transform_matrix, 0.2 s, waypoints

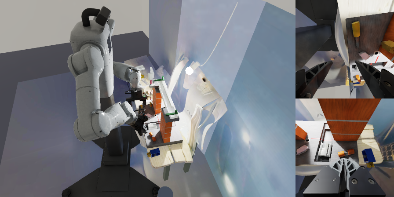R 256 -186 98, 53 9 -84, 18 -98 1, 0. L 193 7 84, 5 -38 -93, 100 7 3, 66. Camera 272 -894 1058, -1 73 -69, 100 1 0
right matrix: 0.826 0.184 0.533 0.256 0.159 -0.983 0.094 -0.186 0.541 0.006 -0.841 0.098; gripper: 0.000
left matrix: -0.054 0.997 0.050 0.193 0.924 0.069 -0.375 0.007 -0.378 0.026 -0.926 0.084; gripper: 0.066

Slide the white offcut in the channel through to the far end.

right matrix: 0.803 0.182 0.567 0.254 0.150 -0.983 0.104 -0.125 0.576 0.001 -0.817 0.072
left matrix: -0.022 1.000 0.011 0.174 0.927 0.024 -0.375 0.070 -0.375 0.002 -0.927 0.090; gripper: 0.068
